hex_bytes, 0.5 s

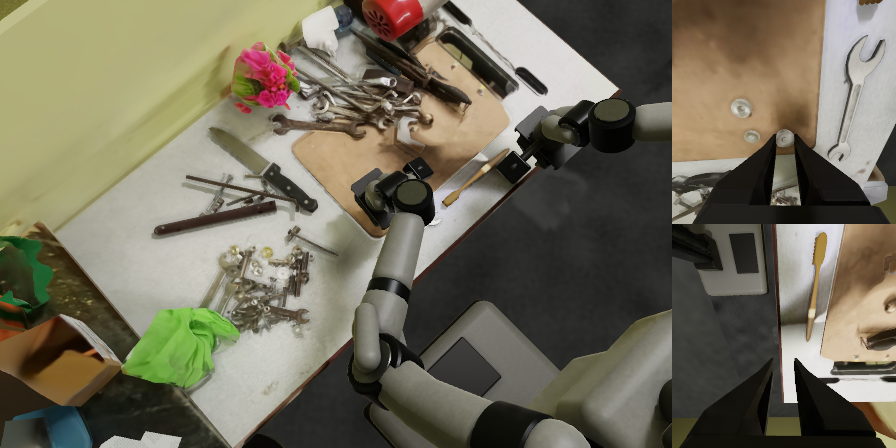R 363 1116 454, 0 100 0, -66 0 75, 24. L 79 1215 376, 0 100 0, 59 0 -81, 22. Camera 1238, 0 96 28, 100 0 0

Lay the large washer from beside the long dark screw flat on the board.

800800800800800800B927FD7FF81E800800800CF1
